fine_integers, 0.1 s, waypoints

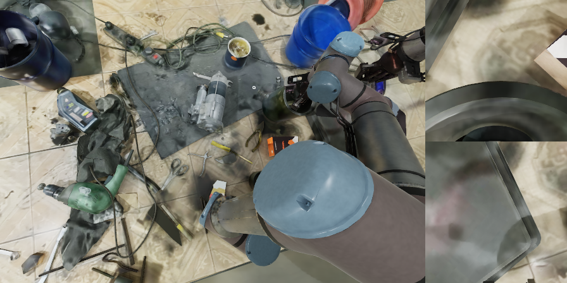R 434 -306 243, -1 0 -100, 34 94 0, 25. L 428 -121 116, -18 -4 -98, -50 86 6, 16. Camera 246 367 781, 17 -16 -97, -25 -96 11
43444,-30591,24279,-5435,-30880,-32,2549,42801,-12089,11559,7806,-28539,-199,1628

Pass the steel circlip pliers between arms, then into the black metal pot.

43492,-30568,24284,-5450,-30857,41,2521,43769,-12340,16559,8077,-29588,-125,2498
